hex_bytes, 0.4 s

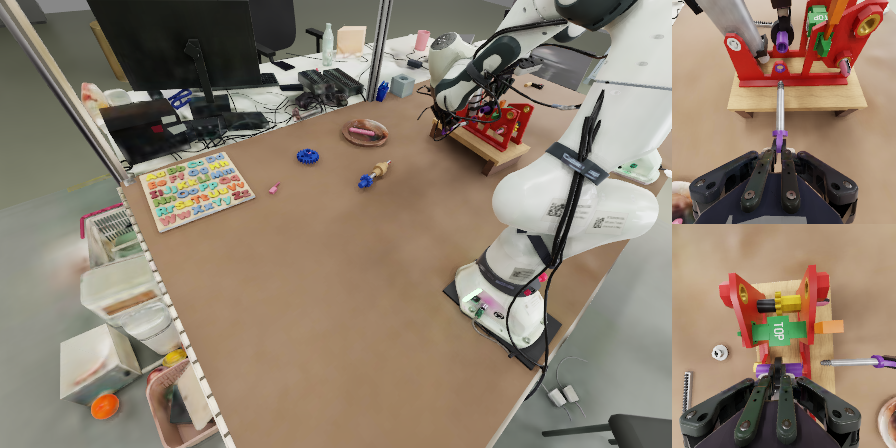R 656 482 1078, 8 99 -6, -87 4 -50, 12. L 459 539 968, 43 87 25, 52 -1 -86, 10. Camera 669, 5 76 65, 100 -7 0

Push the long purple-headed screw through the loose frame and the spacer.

7FE8057FC7E9802806FFD800800800800800800FFF
